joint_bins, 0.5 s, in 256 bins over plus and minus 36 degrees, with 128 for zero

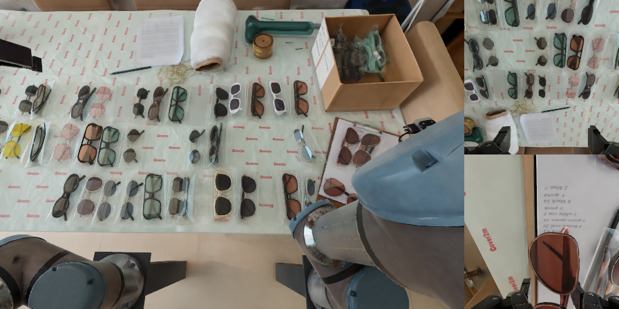R joints 31 -96 143 -149 -80 -38, 345 -532 74, 26 -9 -96, 33 94 0, 49. L joints 71 -127 111 -102 -82 -14, 369 353 445, 51 -3 -86, 3 100 -2, 88. Camera 73 -30 754, 39 2 -92, 2 -100 -2

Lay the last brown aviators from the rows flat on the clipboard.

128 134 132 119 128 128 25 128 128 128 128 128 128 255
